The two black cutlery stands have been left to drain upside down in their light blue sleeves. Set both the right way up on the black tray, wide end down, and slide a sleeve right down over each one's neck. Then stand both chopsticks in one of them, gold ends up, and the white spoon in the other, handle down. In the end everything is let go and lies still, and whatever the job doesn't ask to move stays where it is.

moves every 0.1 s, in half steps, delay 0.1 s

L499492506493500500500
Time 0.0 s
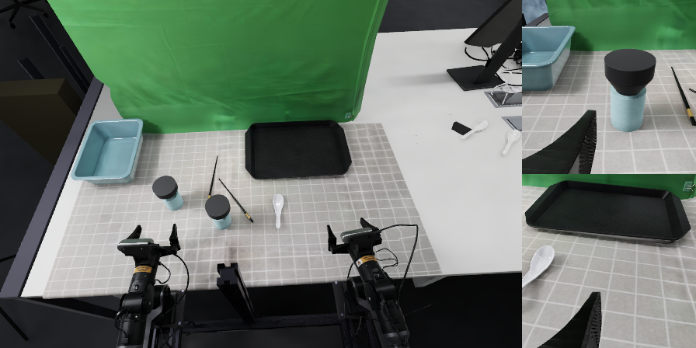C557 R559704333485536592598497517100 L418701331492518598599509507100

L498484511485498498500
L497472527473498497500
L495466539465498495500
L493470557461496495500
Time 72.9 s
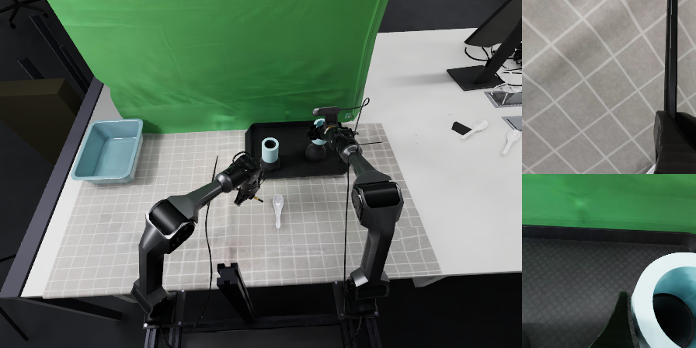C557 R552701428492564576600502509063 L490719369498599513559490581006

L544438520490474456494
R502496501 L543436522490474456494
L543432525491474454494
L540430527491476454494
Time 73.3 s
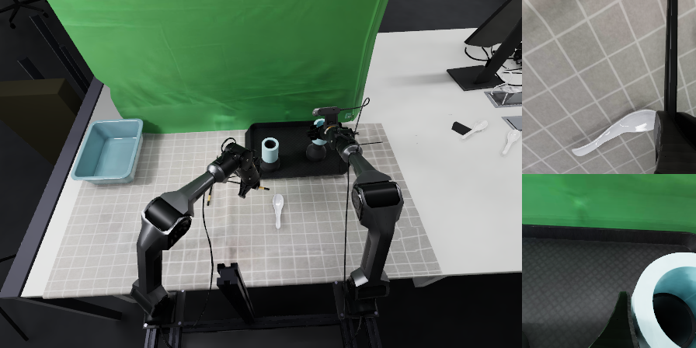C557 R552701428492564576600502509063 L495711374516598510545484588006

L540426530491478454494
L538422533492478453494
L537422532492478453494
L531420533492480453494
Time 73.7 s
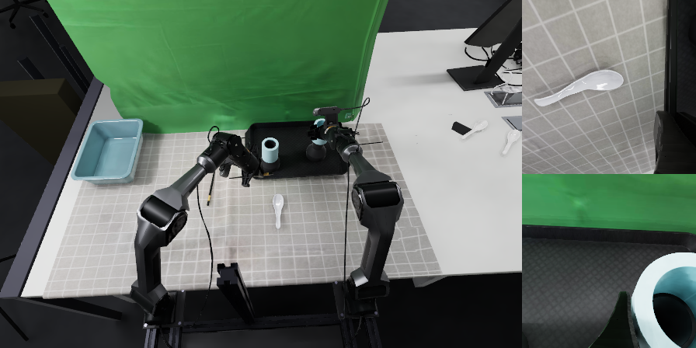C557 R552701428492564576600502509063 L499700380538592510528479593006

L528416534492480453494
L525410539495482452494
L522406540495482452494
L518430528496488465494
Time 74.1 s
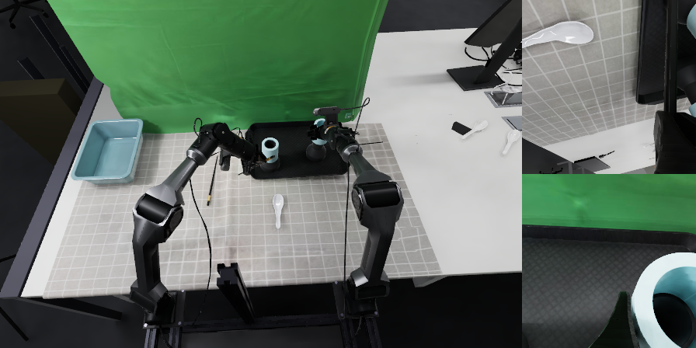C557 R552701428492564576600502509063 L501686388560579512510477597006

L514428527498488466494
L510422530498488461494
L510430525500490467494
L505422529501488465494
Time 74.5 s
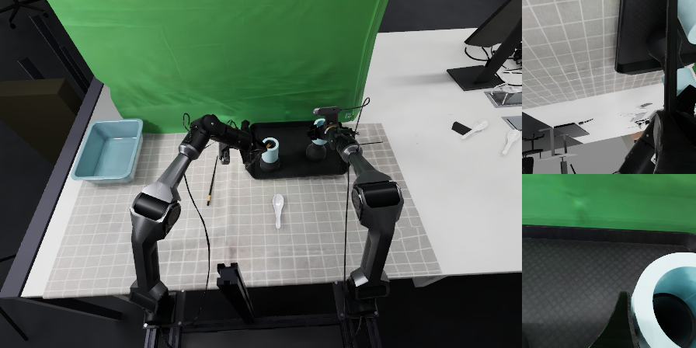C557 R552701428492564576600502509063 L501676393571568515500479598006

L503414533501488461494
L504422528501488465494
L497416531502488463494
L495416527503490464494
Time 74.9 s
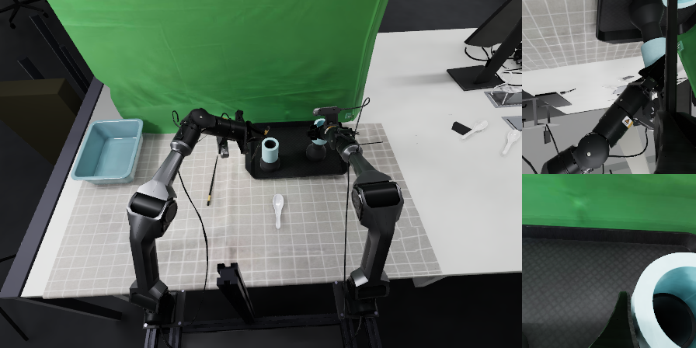C557 R552701428492564576600502509063 L500668397579558519491479597006

L493416526502490466494
L492424524503492469494
L496434518503494473494
L499444513502494478494
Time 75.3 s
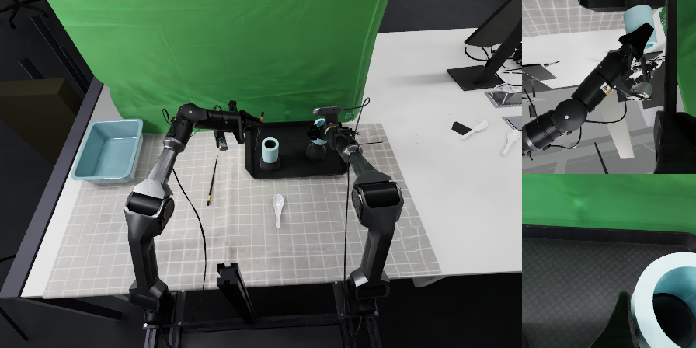C557 R552701428492564576600502509062 L497658402586546524483481597006

L498452511503496480494
L499456509503496483494
L501462506503498488494
L501464506503498488494
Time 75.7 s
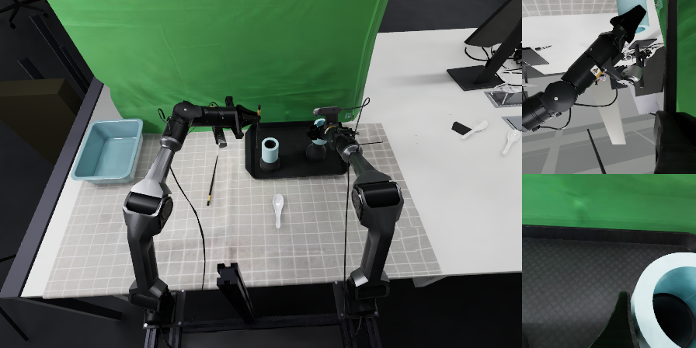C557 R552701428492564576600502509062 L495653404588540526479482596006

L502464504503498488494
L500462504501498487494
L499460506502496485494
L501464503503498488494
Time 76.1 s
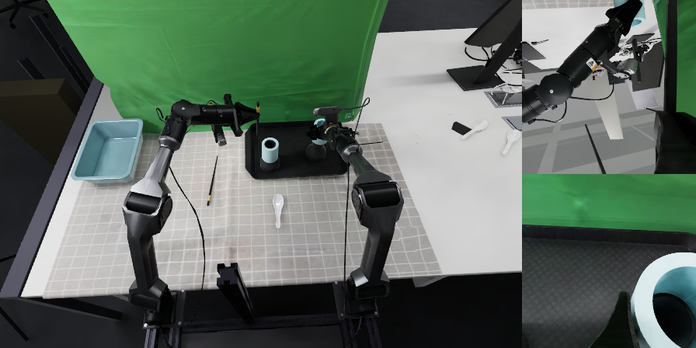C557 R552701428492564576600502509062 L495651405589537527478482596006

L503470502502498489494
L504474498503500492494
L504476498503500492494
L504476498503500492494
L506476499503500492494
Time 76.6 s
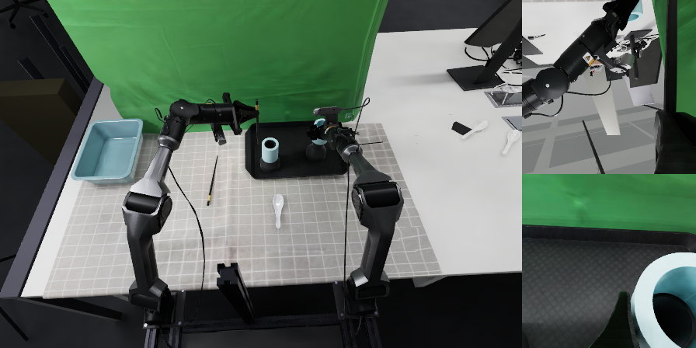C557 R552701428492564576600502509062 L494650405589535528477483596006

L504480498
L503484499
L501492498
L501494498
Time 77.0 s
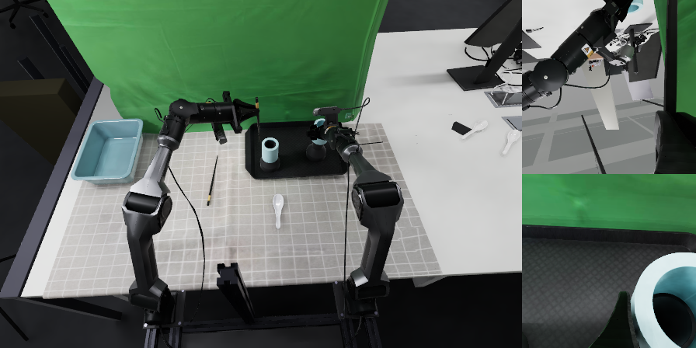C557 R552701428492564576600502509062 L495648405590532528476483596006

hold
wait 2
R499520502 L521502501
R499538502 L542506505
R499554502 L555514511
